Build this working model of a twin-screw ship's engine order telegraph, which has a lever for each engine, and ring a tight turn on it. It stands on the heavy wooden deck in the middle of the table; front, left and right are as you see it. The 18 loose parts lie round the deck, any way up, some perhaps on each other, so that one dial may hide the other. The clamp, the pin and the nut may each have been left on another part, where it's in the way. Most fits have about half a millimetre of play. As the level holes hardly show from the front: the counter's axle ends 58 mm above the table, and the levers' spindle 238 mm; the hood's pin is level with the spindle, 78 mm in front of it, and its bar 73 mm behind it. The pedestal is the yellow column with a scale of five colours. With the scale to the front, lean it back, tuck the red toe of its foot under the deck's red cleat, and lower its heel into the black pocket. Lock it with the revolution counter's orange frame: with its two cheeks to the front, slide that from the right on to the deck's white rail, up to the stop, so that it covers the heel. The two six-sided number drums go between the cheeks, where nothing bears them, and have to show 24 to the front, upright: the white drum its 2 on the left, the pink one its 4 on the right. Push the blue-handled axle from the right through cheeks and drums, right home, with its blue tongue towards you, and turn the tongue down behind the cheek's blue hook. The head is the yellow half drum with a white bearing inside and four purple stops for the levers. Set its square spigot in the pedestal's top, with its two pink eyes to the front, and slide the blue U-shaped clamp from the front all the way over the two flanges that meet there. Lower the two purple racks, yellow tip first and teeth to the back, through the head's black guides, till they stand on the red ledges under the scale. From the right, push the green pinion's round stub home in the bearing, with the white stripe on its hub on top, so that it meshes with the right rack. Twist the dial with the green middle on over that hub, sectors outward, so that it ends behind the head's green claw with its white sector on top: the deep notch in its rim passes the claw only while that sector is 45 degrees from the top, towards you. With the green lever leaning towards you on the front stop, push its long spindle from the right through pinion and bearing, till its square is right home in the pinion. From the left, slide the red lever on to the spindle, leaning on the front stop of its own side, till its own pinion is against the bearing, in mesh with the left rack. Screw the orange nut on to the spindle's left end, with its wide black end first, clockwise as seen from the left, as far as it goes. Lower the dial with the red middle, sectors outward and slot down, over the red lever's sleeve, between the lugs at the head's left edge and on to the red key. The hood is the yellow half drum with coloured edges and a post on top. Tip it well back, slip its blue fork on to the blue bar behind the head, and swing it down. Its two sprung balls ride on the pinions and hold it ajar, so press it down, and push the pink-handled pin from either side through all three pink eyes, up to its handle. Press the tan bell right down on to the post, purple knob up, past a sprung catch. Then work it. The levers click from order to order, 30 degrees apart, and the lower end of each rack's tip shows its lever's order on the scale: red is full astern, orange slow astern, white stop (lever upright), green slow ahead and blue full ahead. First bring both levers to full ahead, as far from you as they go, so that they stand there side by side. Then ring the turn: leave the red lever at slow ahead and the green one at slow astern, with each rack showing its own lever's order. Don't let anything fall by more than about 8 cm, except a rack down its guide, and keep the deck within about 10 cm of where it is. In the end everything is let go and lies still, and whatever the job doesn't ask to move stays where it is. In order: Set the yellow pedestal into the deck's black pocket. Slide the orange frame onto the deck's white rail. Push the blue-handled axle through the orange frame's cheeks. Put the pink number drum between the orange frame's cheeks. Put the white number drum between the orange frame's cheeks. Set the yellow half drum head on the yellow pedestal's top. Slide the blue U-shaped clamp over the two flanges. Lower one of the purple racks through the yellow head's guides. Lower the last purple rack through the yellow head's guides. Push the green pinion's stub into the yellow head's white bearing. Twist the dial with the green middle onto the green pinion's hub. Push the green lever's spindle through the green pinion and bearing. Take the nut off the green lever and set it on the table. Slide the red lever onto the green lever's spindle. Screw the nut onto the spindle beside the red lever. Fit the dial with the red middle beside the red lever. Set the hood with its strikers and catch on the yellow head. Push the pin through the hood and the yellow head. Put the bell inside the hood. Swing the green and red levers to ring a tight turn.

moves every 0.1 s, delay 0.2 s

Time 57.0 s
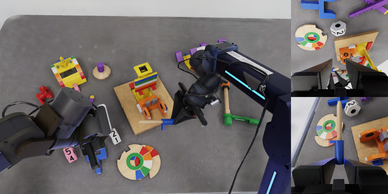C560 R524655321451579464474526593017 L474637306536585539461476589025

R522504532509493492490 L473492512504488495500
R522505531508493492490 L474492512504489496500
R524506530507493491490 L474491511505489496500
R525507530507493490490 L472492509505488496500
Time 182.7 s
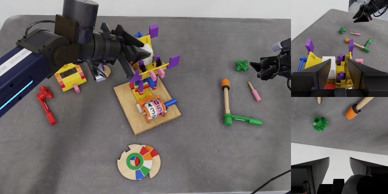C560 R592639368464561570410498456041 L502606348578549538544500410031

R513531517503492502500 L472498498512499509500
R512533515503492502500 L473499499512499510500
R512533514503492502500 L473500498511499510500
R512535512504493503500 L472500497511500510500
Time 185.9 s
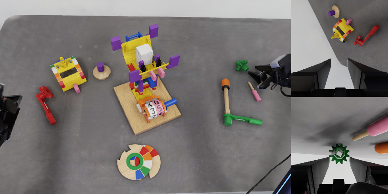C560 R604667380448552568421499439041 L425619316508559580460576448031

L493503495501500507500
L492502495500500507500
L493502496500499506500
L495501497501499504500
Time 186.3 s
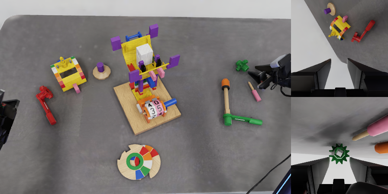C560 R604667380448552568421499439041 L423621314505559581454573449031

L497499499
L498498500
L498497500
L498497500
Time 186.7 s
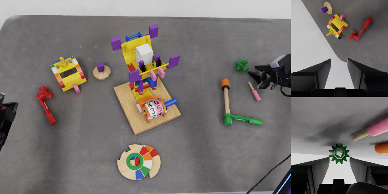C560 R604667380448552568421499439041 L422622313503559580452571449031

L499498500
hold
hold
hold
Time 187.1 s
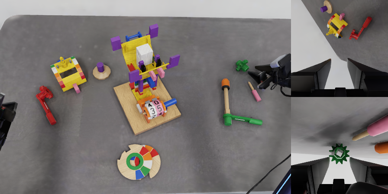C560 R604667380448552568421499439041 L422621313502559581452571449031

hold
R496505505
R491509511
R490510513
R492508513
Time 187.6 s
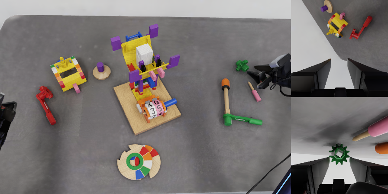C560 R603668381447551567421499439041 L422621313501559581451571449031

R497506511
R498506509
R499504505
R501502503
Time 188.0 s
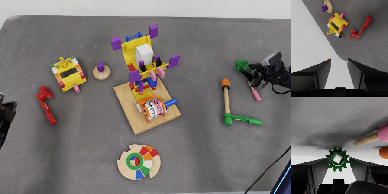C560 R599671385446551567422499438041 L422621313501559581451571449031

R503501502500501499460
R503501501500501499460
R502501500500501500473
R502501500500501500474
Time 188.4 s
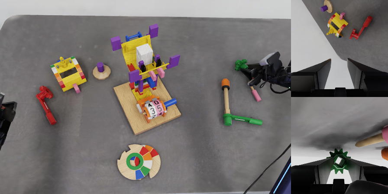C560 R599671386446551567421499438027 L422621313501559581451571449031

R502501500500501500474
R502494500
R501487500
R500475499
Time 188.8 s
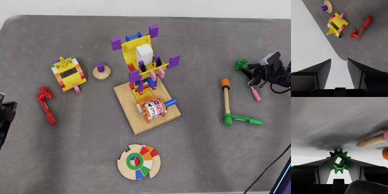C560 R599671387447551568421499439027 L422621313501559581451571449031

R500463500
R500471501
R500486500
R499498499
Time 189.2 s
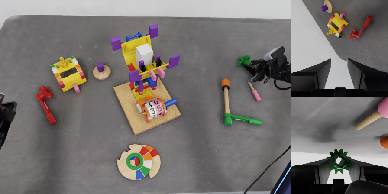C560 R599664387447551568421499439027 L422621313501559581451571449031

R500498500
R500497500
R500498500
R500498500
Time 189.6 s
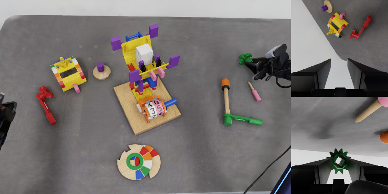C560 R599662386447551568421499439027 L422621313501559581451571449031

R500497500
R500497500
R500498500
R499498500
R499498500
R499498501
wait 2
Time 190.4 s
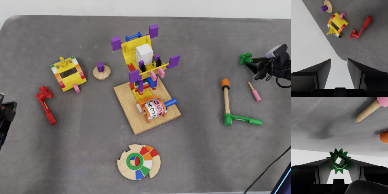C560 R600662386447551568421499439027 L422621313501559581451571449031

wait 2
R486499494501496498490
R472497488503492497490
R463496485504489496490
R477497490504493497490
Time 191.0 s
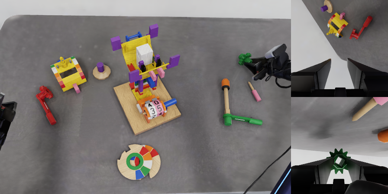C560 R597661385446551567422500437027 L422621313501559581451571449031

R480498488504493497490
R474499484504492497490
R468498481505490497490
R477498489504492498490
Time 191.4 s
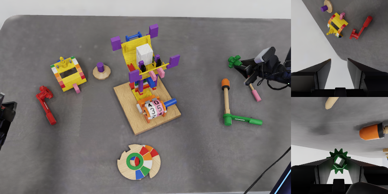C560 R586660380441551563429505429027 L422621313501559581451571449031

R480498487504493497490
R476499481504492497490
R470498477505490497490
R479499486504493498490
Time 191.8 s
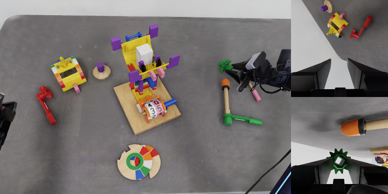C560 R576659374436549559437510423027 L422621313501559581451571449031

R481500485504493498490
R478500479504492497490
R471499473505489497490
R481499483504492498490
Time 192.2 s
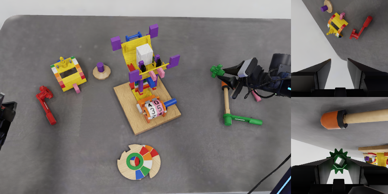C560 R567658368431548554446516417027 L422621313501559581451571449031

R483500483504493498490
R480502476504492498490
R473501471505490498490
R483500482504493499490
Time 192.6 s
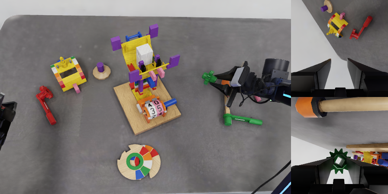C560 R559658360427548549455521413027 L422621313501559581451571449031

R484500481504493499490
R481502474505492498490
R475502467505490498490
R485501480504493499490
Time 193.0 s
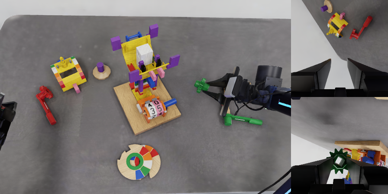C560 R551658352423547544465526410027 L422621313501559581451571449031

R487501480504494499490
R484502473505492499490
R479503466505490499490
R487502478504493499490
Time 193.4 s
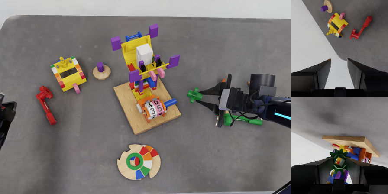C560 R544658342420545539474532409027 L422621313501559581451571449031

R488502477504493499490
R486503471505492499490
R482504464505490500490
R489503477504494500490
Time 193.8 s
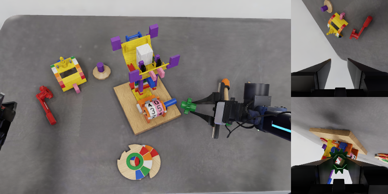C560 R538659333417544533484537409027 L422621313501559581451571449031

R491503477504494500490
R489505471505493499490
R487506467505491500490
R493504480504494500490
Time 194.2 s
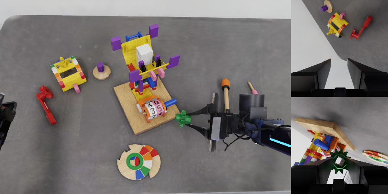C560 R533660322414543527492542410027 L422621313501559581451571449031

R495506485503496500490
R495508484503496500490
R495509483502496500490
R496507486502496500490
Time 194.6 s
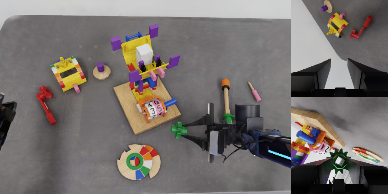C560 R530662314412542523499546411027 L422621313501559581451571449031

R497507490502497500490
R499508493
R500509495
R500509496
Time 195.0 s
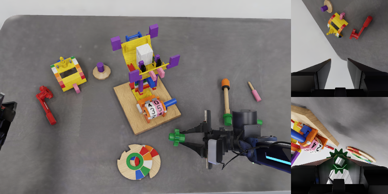C560 R529664310411541520503549413027 L422621313501559581451571449031

R499509496
R499509496
R500506496
R500503497
